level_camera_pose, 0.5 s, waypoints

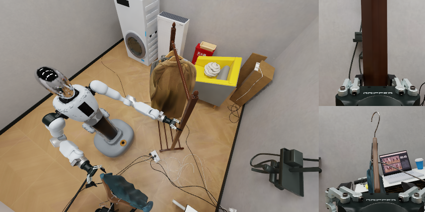R -423 1043 -17, 84 1 -55, -54 20 -82, 101. L 216 1042 388, 88 1 -47, -47 1 -88, 48. Camera 2074, 0 86 51, 100 0 0
R394761246584501445446520418101 L554760347588501453453501412048

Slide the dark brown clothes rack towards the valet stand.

L557758329588500452452501412008
